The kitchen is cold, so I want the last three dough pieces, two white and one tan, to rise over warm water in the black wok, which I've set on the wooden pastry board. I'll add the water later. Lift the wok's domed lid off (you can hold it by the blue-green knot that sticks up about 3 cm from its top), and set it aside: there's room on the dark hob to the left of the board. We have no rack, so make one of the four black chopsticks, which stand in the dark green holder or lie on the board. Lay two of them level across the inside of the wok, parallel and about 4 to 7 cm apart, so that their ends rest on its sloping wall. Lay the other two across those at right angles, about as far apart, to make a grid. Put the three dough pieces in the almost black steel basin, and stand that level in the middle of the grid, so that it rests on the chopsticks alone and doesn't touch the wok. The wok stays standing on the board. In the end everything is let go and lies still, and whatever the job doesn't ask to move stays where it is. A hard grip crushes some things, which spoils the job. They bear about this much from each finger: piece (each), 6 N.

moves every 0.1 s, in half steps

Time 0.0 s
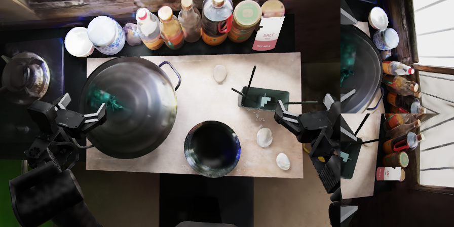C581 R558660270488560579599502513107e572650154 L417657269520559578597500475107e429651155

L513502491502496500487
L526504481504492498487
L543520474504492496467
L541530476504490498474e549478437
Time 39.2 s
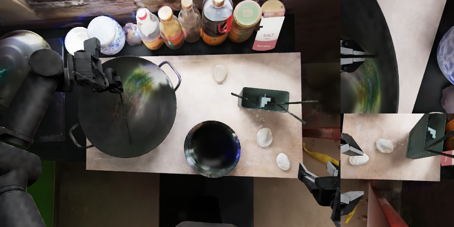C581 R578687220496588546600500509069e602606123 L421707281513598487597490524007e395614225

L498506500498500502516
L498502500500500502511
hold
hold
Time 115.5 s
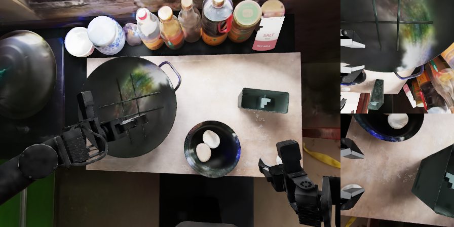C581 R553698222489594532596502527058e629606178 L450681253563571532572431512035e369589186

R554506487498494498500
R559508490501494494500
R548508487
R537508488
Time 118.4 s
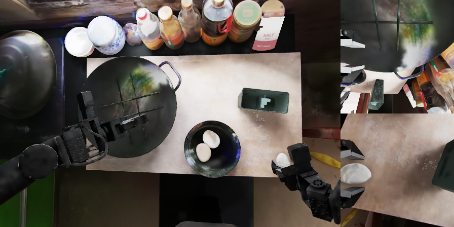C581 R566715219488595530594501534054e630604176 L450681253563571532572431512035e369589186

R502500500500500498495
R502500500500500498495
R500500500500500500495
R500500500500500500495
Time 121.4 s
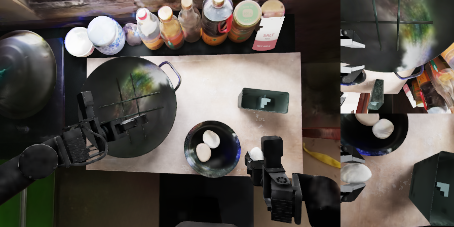C581 R538697225496594534600502508039e617627172 L450681253563571532572431512035e369589186

R422500500499516506500
R451500503500510504500
R454502499500510502500
R442506500502516502500
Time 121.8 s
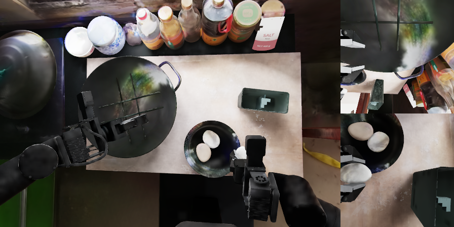C581 R527697225498594535600503498039e605639170 L450681253563571532572431512035e369589186

R422506496499518506500
R436524495498514504500e419546468
R452538497500510502500e431532467
R467542493498510500500
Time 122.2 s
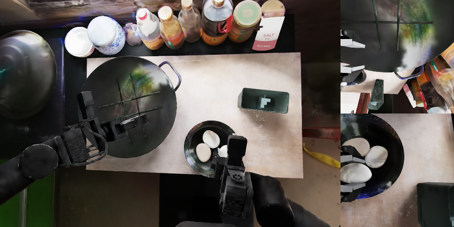C581 R515702225499594535599505489039e591647165 L450681253563571532572431512035e369589186

R473534493498508502500
R483518494
R496518496
R500522498e484502480
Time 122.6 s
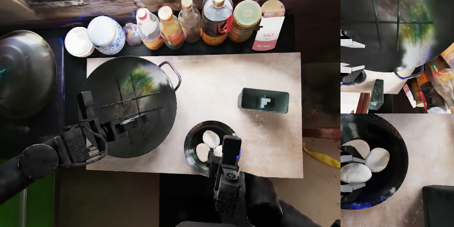C581 R512707225499594535599506487039e587648163 L450681253563571532572431512035e369589186

R500522498e482502478
R500518496
R502516498
R502516498
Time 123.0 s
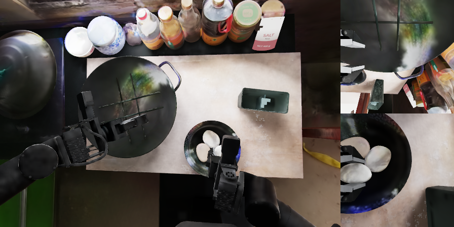C581 R512710225499594535599506486039e585649161 L450681253563571532572431512035e369589186

R502516498
R500514498e486500482
R500508498500500500508e486500482
R500504496498500500508
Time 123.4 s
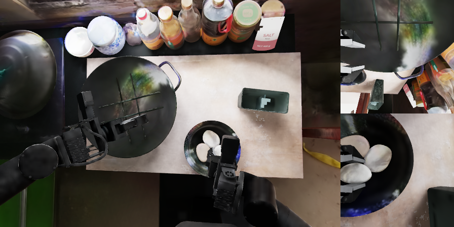C581 R512712225499594535599506486043e583649159 L450681253563571532572431512035e369589186

R502502498500500498506
hold
R502502498
R502502498
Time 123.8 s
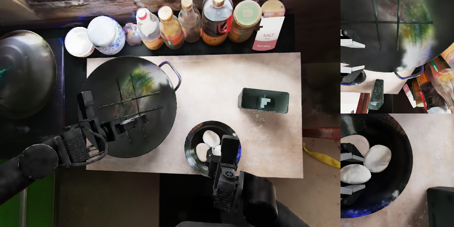C581 R512712225499594535599506486046e583649159 L450681253563571532572431512035e369589186

R502502498
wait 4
R502476502 L514498481
R502452504 L528498463
R505432513 L540500446
R515428514e497496486 L544500442
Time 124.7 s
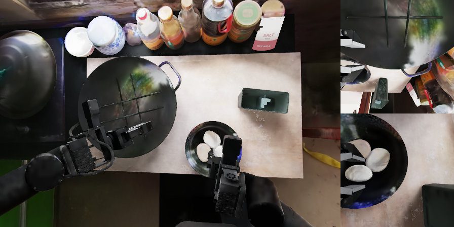C581 R514703225501594534599504487046e584648159 L456681246562571533572431512035e369588184

R518430516504498500500e494496481 L544500442
R535446512504496500500 L542500442
R555460514508494501500 L542500442
R569466513508494497500 L544500440
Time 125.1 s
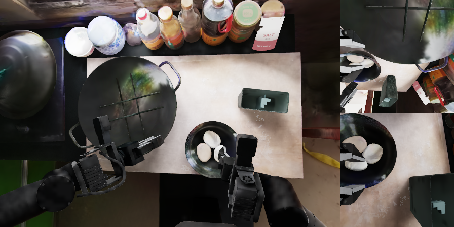C581 R523693227500593537599504490046e589645157 L464680235562571533572432512035e369590183

R540480506e522484482 L530500463
R540486506504496498500e520480478 L530510465
R554484506506496501500 L536520462
R573480510508494497500 L548524445
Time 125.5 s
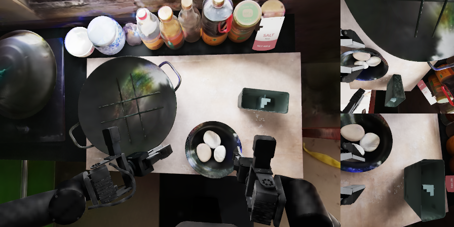C581 R533690229500591541600503493046e597640154 L470683228562571534572432512035e370594185

R544486505504496498500 L532514463
R542488504504496498500e531468487 L525528476
R548486505506494501500e540458484 L521542488
R556486506506496497500 L522548482
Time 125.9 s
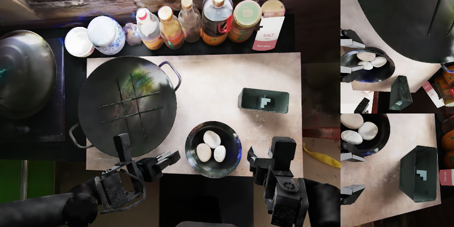C581 R543688230500590544600502497046e606632152 L475689224563571533572431512035e372601189

R544488505 L518538484
R526490503502498500500 L511526489
R520492502502496500500 L509522493e506522497
R518492504 L508520497e506522497
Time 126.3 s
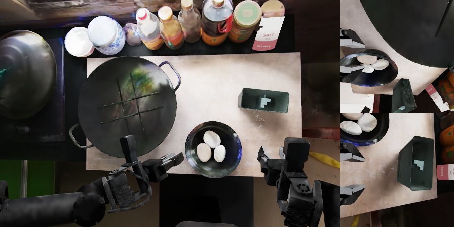C581 R550687230500589545600500498046e612626151 L478694222563571533572431512035e374606191

R518492504504498500500 L507520493
R514492503 L506516497
R510494499 L506512499
R508492503 L504512498
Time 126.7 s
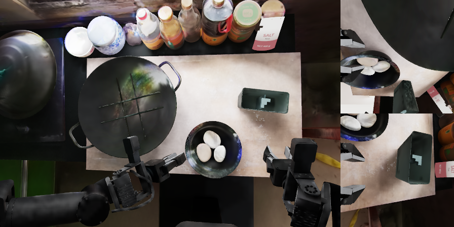C581 R553686230501589546600500499046e615622151 L479697222563571532572431512035e375609191

R508492503502498500500 L504512498
R508492503 L504512498
R506494503 L504508498
R502496502 L502504498
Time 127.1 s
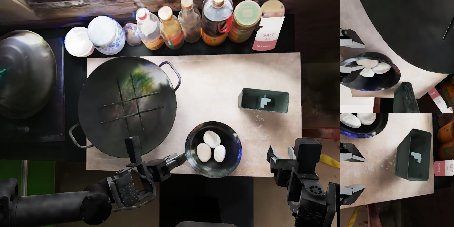C581 R555686231501589546600499499046e616620151 L479699222562571532572431512035e376610192

R498496502
R496496502
R496496502
R496496502
R496496504
R496496502
R498498502
hold
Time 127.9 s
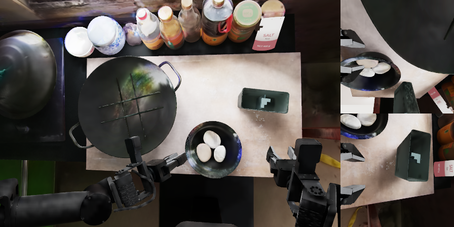C581 R555685231500589547600500500046e616620150 L479699221563571532572431512035e377611192

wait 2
L515516508
L529532513
L535534514
L529528513
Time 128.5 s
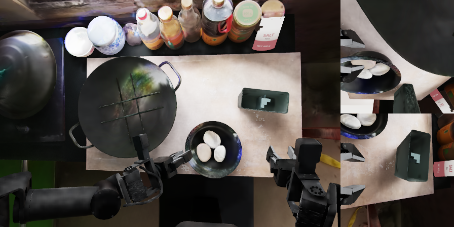C581 R555685231500588547600500500046e616620150 L484705223563571532572431512035e380617195

L523524510
L513516507
L506506505498500500465
L500500502500498500465
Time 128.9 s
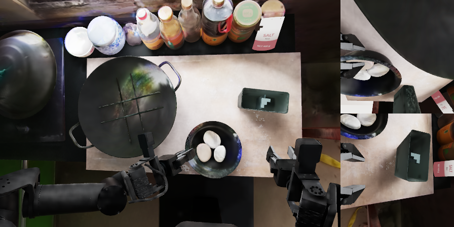C581 R555685231500588547600500500046e616620150 L487707224563571532571431513015e382620197

L500500502500500500478
L500502500500500500493
L500500502500500500493
L500500502500500500493
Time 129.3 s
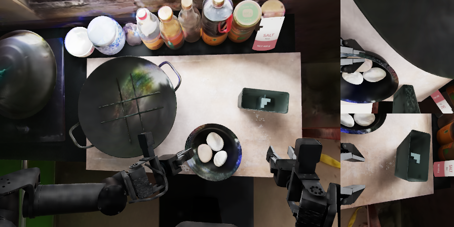C581 R555685231500588547600500500046e616620150 L487707225563571532571431513008e382620197

L500478502
L500456500
L502462502
L504482504
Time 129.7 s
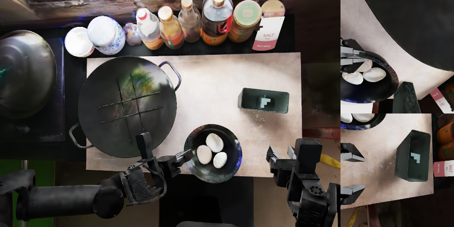C581 R555685231500588547600500500046e616620150 L486703224562571532572432513008e381618196

L504494504
L504494504
L504494504
L504494502
L502496502
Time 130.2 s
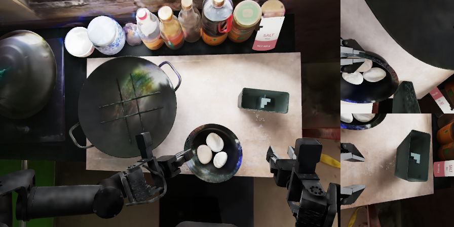C581 R555685231500588547600500500046e616620150 L487702224563571532571431513008e380617196

hold
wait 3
L500472498
L500446498
L500412502
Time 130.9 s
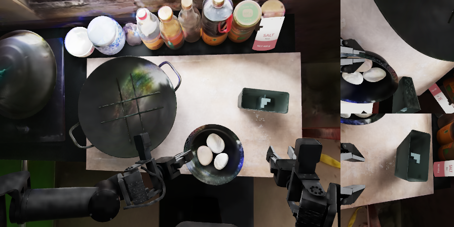C581 R555685231500588547600500500046e616620150 L487694224563571532571431513008e378613195

L498392504
L478390516
L455400526500500502493
L436442540
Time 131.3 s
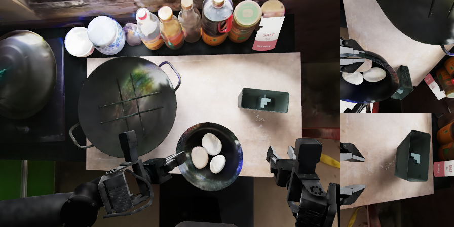C581 R555685231500588547600500500046e616620150 L482674226563571530571431514008e372599189

L433476545504498504493
L427496543501498506493
L449496531
L448498533
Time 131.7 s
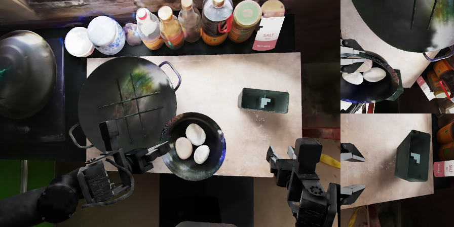C581 R555685231500588547600500500046e616620150 L470672232562572530572432513008e369589183

L440500532500498504493
L427502543499496506493
L448500533
L448500533502498504493
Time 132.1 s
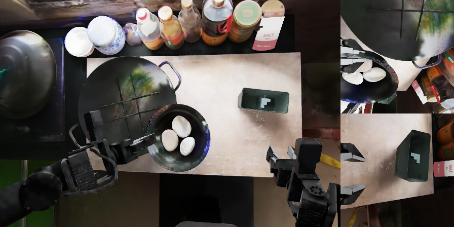C581 R555685231500588547600500500046e616620150 L459672238561574530574434514008e369583179

L440500532500500504493
L427500541499498506493
L447500531
L449500531e500484502
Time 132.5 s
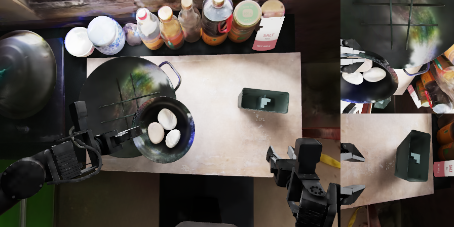C581 R555685231500588547600500500046e616620150 L449672244559575530575435514008e368581177

L440500532498500502493e500484504
L426508533495498506493
L449504523
L451502527
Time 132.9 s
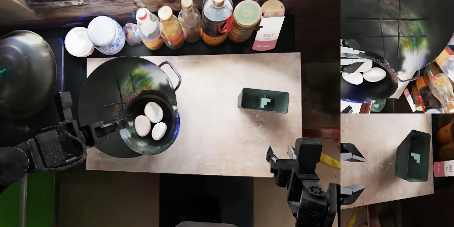C581 R555685231500588547600500500046e616620150 L438672249558576528576437515008e368579178

L440500532500498502493
L427500541499498506493
L451498529
L455502531
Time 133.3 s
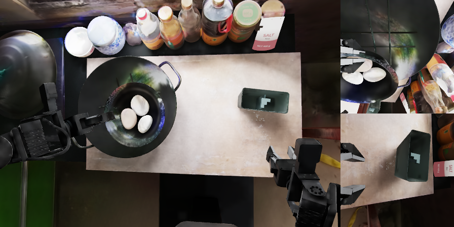C581 R555685231500588547600500500046e616620150 L426672255557578528577438516008e368579179

L444508532500498502493
L430510539
L453504527500498502493
L472530519
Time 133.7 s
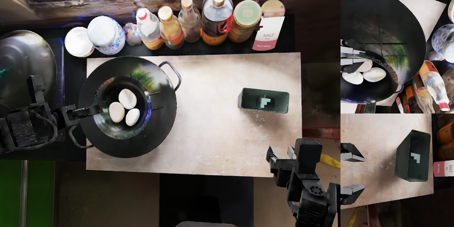C581 R555685231500588547600500500046e616620150 L416674261555579528578440516008e369582182

L482552514
L483558508
L486548503496498502493
L490528503
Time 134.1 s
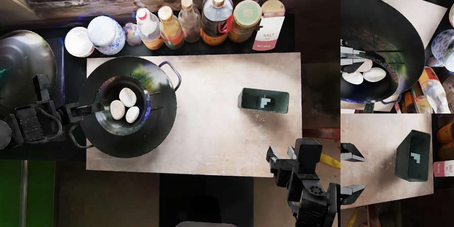C581 R555685231500588547600500500046e616620150 L413683263555579528578440516008e369586186

L496524500
L498526500
L498528498
L498522498
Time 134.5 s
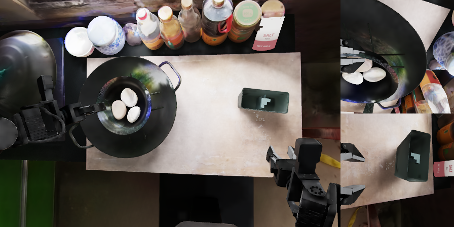C581 R555685231500588547600500500046e616620150 L413687263554579528579440516008e369588188

L496518498
L496518498
L498516498
L498516498
